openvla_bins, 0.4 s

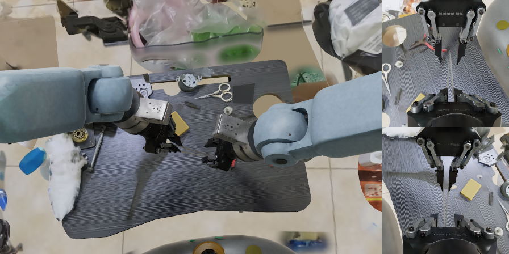R 31 58 1056, -41 15 90, 25 -93 27, 30. L -26 47 1065, 41 36 84, -26 93 -27, 12. Camera 1126, 0 -28 -96

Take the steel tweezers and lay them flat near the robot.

134 125 113 128 128 128 74 97 143 124 128 127 128 0
